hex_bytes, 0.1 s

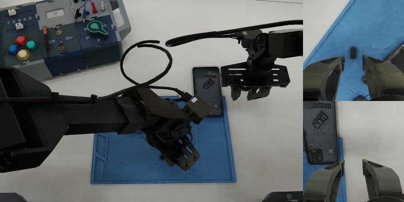R 233 650 337, 0 100 -1, 100 0 -1, 32. L 33 675 200, -1 100 0, -68 -1 74, 32. Camera 715, 0 89 45, 100 0 0

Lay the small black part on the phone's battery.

8008008008038078018E27F47FE8638037F77F98D4
